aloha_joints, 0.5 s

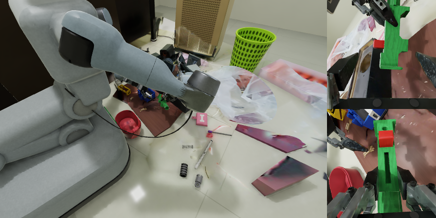R joints -5 47 -66 81 71 -41 -28, 384 -67 143, -16 55 -82, 69 -53 -49, 26. L joints 0 -57 115 -78 -8 -23 -48, 388 7 148, 40 -87 -30, -68 -7 -73, 86. Camera -97 -660 893, 43 53 -74, 77 -63 0
[0.008, -0.994, 2.006, -1.369, -0.133, -0.409, -0.839, 0.85, -0.080, 0.829, -1.159, 1.409, 1.242, -0.723, -0.486, 0.26]

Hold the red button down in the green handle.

[0.008, -0.994, 2.006, -1.369, -0.132, -0.408, -0.840, 0.85, 0.065, 0.927, -1.334, 1.281, 1.309, -0.725, -0.646, 0.00]
